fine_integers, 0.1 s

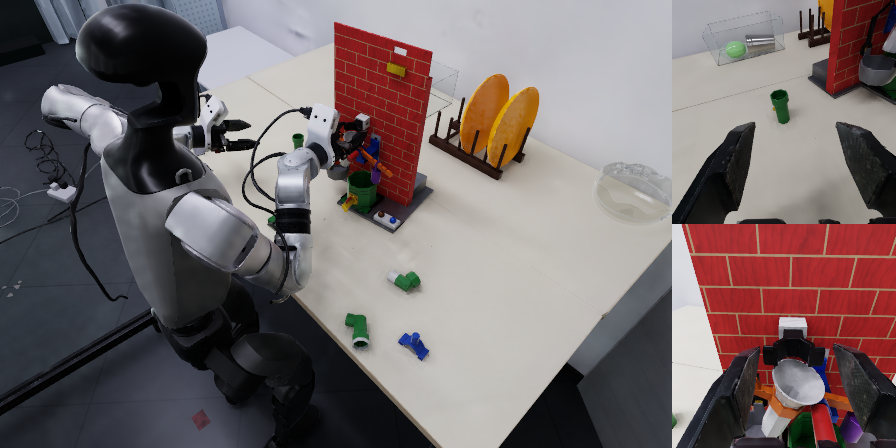R 381 26 187, 98 22 -2, 22 -98 1, 53. L 261 231 120, 95 -19 -25, -23 -96 -14, 59. Camera -118 -534 683, 44 54 -72, 77 -64 0
38111,2553,18668,-21278,-2457,-20867,5260,26149,23139,11975,24236,-4216,18992,5914

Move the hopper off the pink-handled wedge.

35450,1592,18827,-21011,-2484,-20836,5240,26156,23145,11963,24245,-4222,18999,5960
